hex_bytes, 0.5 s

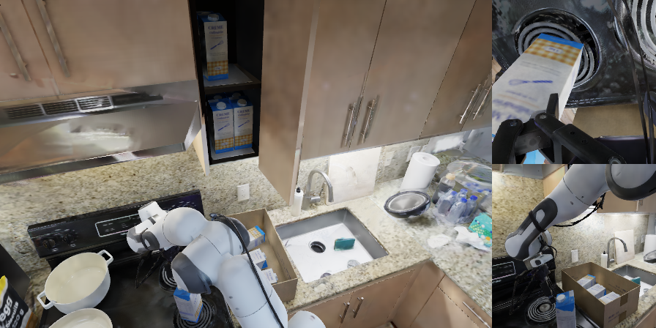R -278 1054 688, 35 88 -32, 9 31 95, 86. Camera 1198, 0 57 82, 100 1 0

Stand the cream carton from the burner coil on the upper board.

8655AD7667243CE97F009
